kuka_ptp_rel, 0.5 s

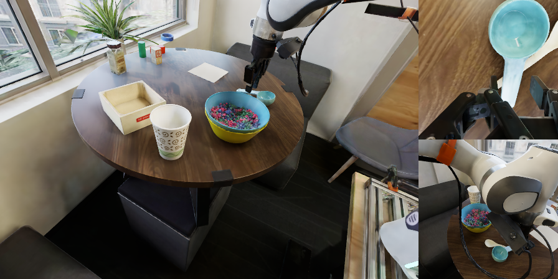R joints -7 15 -7 -108 4 123 -12, 599 -145 38, 0 3 -100, 9 100 3, 44. Camera 418 512 397, 31 -65 -69, -85 -52 11

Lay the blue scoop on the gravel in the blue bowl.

PTP_REL {A1 -0.11, A2 0.70, A3 0.06, A4 0.12, A5 0.22, A6 0.21, A7 -0.15}
GRIP(43.5)
